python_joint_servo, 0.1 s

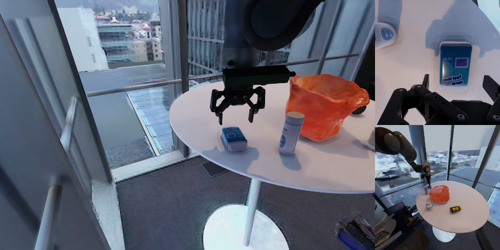R joints 7 30 11 -106 -9 133 52, 609 189 67, -1 0 -100, 47 88 -1, 88. Camera 271 547 333, 76 -43 -49, -51 -86 -4
arm.servo_j([0.121, 0.520, 0.194, -1.850, -0.157, 2.323, 0.914])
arm.gripper.move(0.088)

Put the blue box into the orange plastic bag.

arm.servo_j([0.130, 0.603, 0.181, -1.830, -0.172, 2.388, 0.923])
